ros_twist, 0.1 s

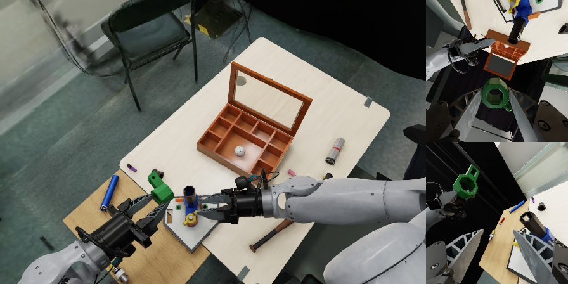R 289 -99 155, 46 86 -21, 56 -46 -69, 53. L 329 -11 255, 28 -94 -20, 85 34 -39, 44. Camera 91 -19 902, 41 -23 -88, -48 -88 0

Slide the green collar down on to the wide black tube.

right_twist: {linear: {x: 0.047, y: -0.125, z: -0.067}, angular: {x: -0.50, y: -0.08, z: -0.17}}
right_gripper: {position: 0.053}
left_twist: {linear: {x: 0.057, y: -0.057, z: -0.010}, angular: {x: 0.30, y: 0.32, z: 0.34}}
left_gripper: {position: 0.000}
